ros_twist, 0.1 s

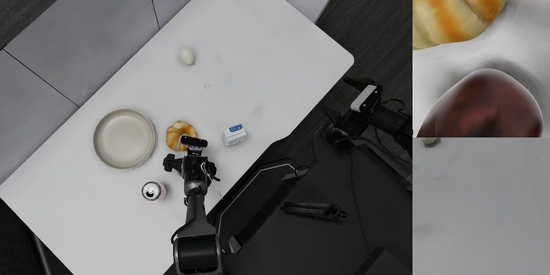R 101 -311 240, 87 0 -49, 1 -100 2, 100. L 273 109 41, 16 3 -99, -82 -54 -15, 100. Camera 161 141 1138, 12 -13 -98, -72 -69 0

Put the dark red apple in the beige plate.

right_twist: {linear: {x: 0.000, y: 0.000, z: 0.000}, angular: {x: 0.00, y: 0.00, z: 0.00}}
right_gripper: {position: 0.100}
left_twist: {linear: {x: 0.000, y: -0.003, z: -0.011}, angular: {x: 0.00, y: 0.00, z: 0.00}}
left_gripper: {position: 0.100}
